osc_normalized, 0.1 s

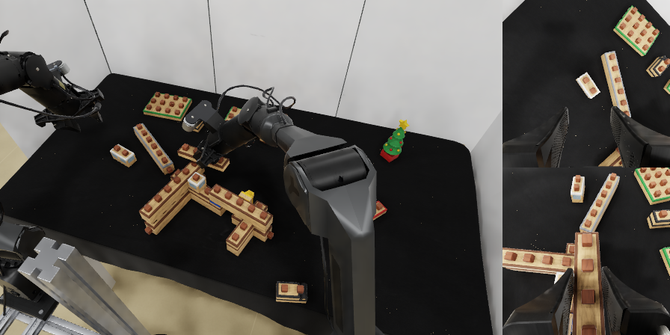R 340 88 138, 7 66 -75, 99 -15 -4, 30. L 300 357 190, 38 5 -92, 63 -74 23, 48. Camera -133 -193 736, 60 20 -77, 32 -95 0

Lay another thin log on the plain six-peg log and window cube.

[-0.068, 0.034, -0.024, 0.011, -0.003, -0.034, 1.00, 0.025, -0.002, -0.024, -0.021, 0.035, 0.044, 0.05]
